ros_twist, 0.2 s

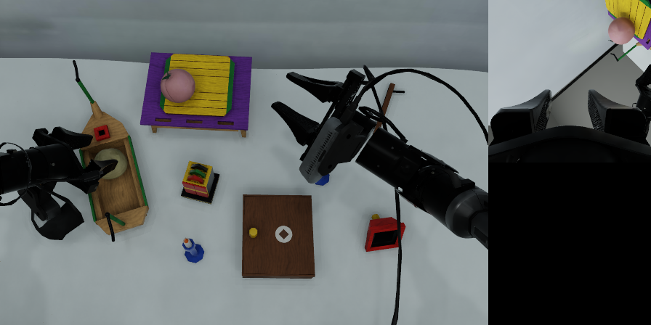R 472 -29 265, 56 83 -5, -58 35 -74, 41. L 436 297 84, 50 -44 -75, -65 -76 1, 63. Camera 163 18 791, 36 2 -93, 6 -100 0

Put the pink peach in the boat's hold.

right_twist: {linear: {x: 0.000, y: 0.000, z: 0.000}, angular: {x: 0.00, y: 0.00, z: 0.00}}
right_gripper: {position: 0.042}
left_twist: {linear: {x: 0.103, y: -0.079, z: 0.076}, angular: {x: -0.11, y: 0.00, z: -0.36}}
left_gripper: {position: 0.069}
